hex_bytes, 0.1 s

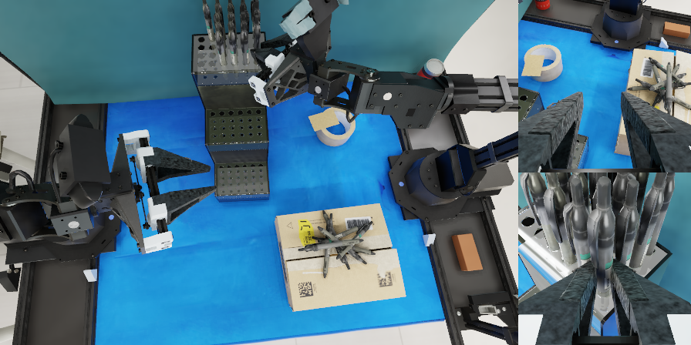R -2 405 341, -69 35 63, 67 0 74, 8. L -76 379 104, 90 34 28, 32 -6 -95, 26. Camera 779, 0 96 29, 100 0 0

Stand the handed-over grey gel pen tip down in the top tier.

7E58038078008177EFFFF800800800800800800833
